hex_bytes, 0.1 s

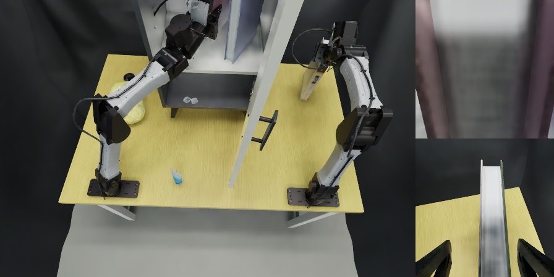R 474 735 727, 18 70 69, 97 0 -25, 65. L 25 522 717, 49 -17 85, 87 1 -50, 31. Camera 997, 1 90 43, 100 -1 0

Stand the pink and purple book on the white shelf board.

8008008008008008005438098047FD8018067F1FFF
